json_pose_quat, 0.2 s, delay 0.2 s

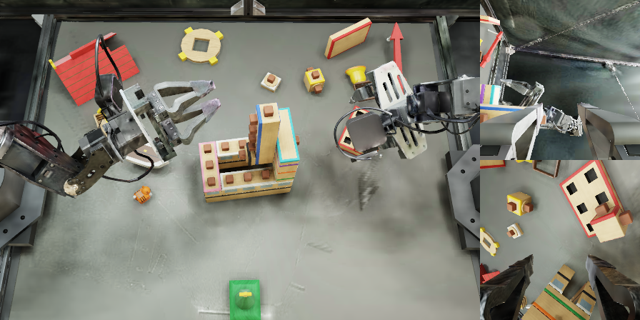R 118 -198 116, 34 41 -85, -76 -41 -50, 53. L 71 57 261, 55 -83 9, 7 15 99, 36. Camera -267 12 839, 38 0 -92, 1 -100 0
{"right": {"position": [0.118, -0.198, 0.116], "rotation": [0.270, -0.839, 0.470, -0.050], "gripper": 0.053}, "left": {"position": [0.071, 0.057, 0.261], "rotation": [0.719, 0.632, 0.238, 0.162], "gripper": 0.036}}

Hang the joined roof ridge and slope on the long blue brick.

{"right": {"position": [0.108, -0.217, 0.117], "rotation": [0.222, -0.858, 0.457, -0.074], "gripper": 0.054}, "left": {"position": [0.076, 0.054, 0.272], "rotation": [0.728, 0.601, 0.306, 0.126]}}
